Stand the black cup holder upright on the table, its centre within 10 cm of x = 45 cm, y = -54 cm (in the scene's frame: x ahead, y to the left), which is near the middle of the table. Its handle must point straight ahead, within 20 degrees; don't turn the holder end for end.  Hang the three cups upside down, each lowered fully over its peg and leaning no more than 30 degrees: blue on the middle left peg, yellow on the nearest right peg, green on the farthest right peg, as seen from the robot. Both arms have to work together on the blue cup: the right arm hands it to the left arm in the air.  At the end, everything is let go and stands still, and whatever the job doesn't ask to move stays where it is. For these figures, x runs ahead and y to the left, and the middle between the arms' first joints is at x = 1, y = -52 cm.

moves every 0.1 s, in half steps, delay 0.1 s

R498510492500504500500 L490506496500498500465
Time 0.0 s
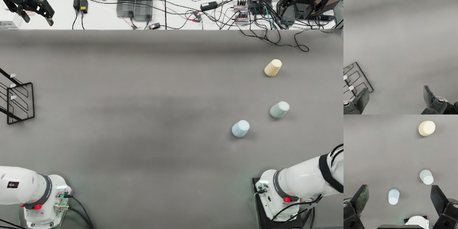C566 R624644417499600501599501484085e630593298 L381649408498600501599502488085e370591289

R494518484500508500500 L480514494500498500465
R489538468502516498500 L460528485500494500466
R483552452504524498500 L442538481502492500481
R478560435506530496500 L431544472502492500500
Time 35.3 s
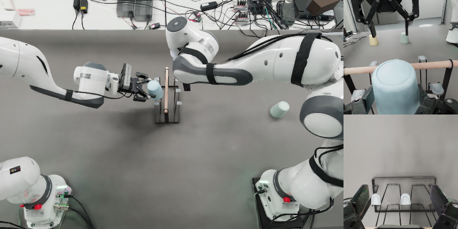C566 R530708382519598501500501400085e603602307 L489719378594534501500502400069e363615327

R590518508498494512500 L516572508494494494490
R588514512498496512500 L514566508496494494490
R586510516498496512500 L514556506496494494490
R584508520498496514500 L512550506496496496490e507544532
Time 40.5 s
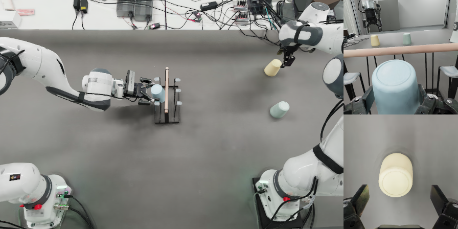C566 R660733435502600499500499400085e640614330 L493729380596527502502501400069e372621331

R500500514502496506500 L486508494498500512490
R502502510 L486508494498500512490
R502502504 L486508494498500512490
L486508494498500512490
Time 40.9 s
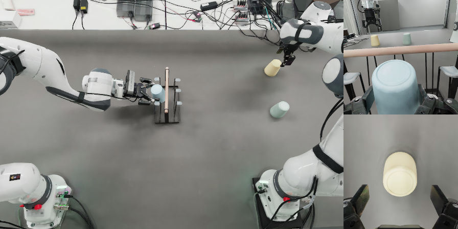C566 R661734437500600500502500400085e640615331 L493729380596527502502501400069e372621331

R496500500 L486508494498500512490
R494498500 L486508494498500512490
R494498500 L486508494498500512490
R496498498 L486508494498500512490
L486508494498500512490
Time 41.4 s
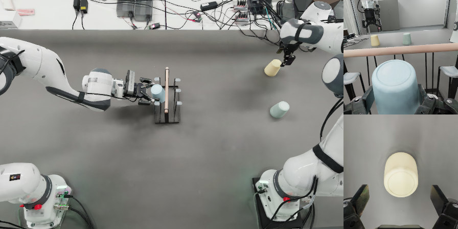C566 R661734437500600500502500400085e640615331 L493729380596527502502501400069e372621331

L486508494498500512490
L486508494498500512490
R500510498 L486508494498500512514
R500520498 L486508494498500512511
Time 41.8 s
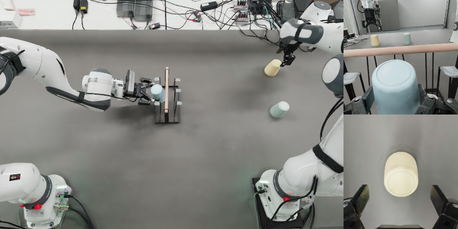C566 R661734437500600500502500400085e641615331 L493729380596527502502501400069e372621331

R500540498 L486508494498500512511
R500558498 L488506492498500510507
R500560502 L484492492498500506500
R500558506 L476480491
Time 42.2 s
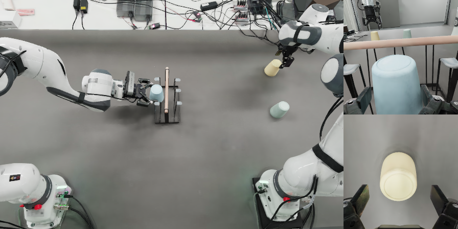C566 R660739436499600498502498400085e641617333 L492732380595530502502501400079e372621331

R502538508 L458474493e501452462
R502520508 L442468491e495444454
R502508508 L432458486
R502502510 L428450482
